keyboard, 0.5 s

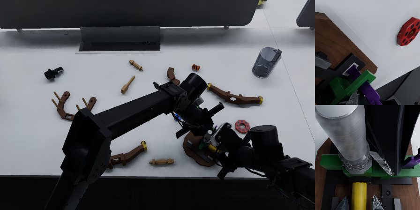R 168 674 260, -53 71 45, 66 1 75, 26. L 156 657 312, 63 76 -16, 77 -57 29, 0. Camera 707, -2 84 54, 100 3 0

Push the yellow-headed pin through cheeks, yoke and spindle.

R> d16 r63 s6 i1 q1 j1 z13 L> a4 r13 w1
